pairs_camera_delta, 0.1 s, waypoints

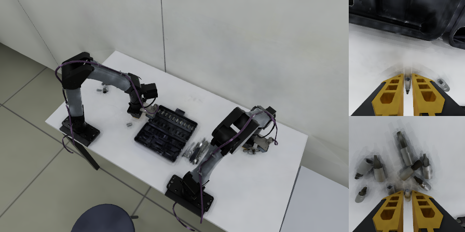R 336 132 1119, -4 55 84, -50 71 -49, 11. L -186 -9 1206, -4 52 86, -31 81 -50, 11. Camera 1035, 0 -52 -85

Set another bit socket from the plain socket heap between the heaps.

R: position x=-6 y=+8 z=+5 rotation rx=-1.1 ry=-1.2 rz=+0.2 grip=-5 | L: position x=+10 y=-1 z=-11 rotation rx=-0.6 ry=+2.2 rz=-1.0 grip=+23
